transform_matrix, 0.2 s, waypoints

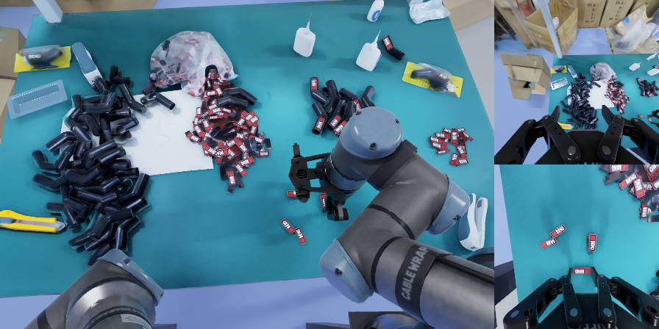R 308 -190 19, -1 0 -100, 100 7 -1, 44. L 379 362 412, 47 -2 -88, 2 -100 3, 88. Camera 78 -6 752, 39 -1 -92, -1 -100 1
right matrix: -0.075 0.997 -0.006 0.308 0.997 0.075 -0.005 -0.190 -0.004 -0.006 -1.000 0.019; gripper: 0.044
left matrix: 0.880 0.017 0.474 0.379 0.030 -0.999 -0.020 0.362 0.474 0.032 -0.880 0.412; gripper: 0.088

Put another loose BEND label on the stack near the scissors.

right matrix: -0.082 0.997 -0.006 0.307 0.997 0.082 -0.005 -0.190 -0.004 -0.006 -1.000 0.019
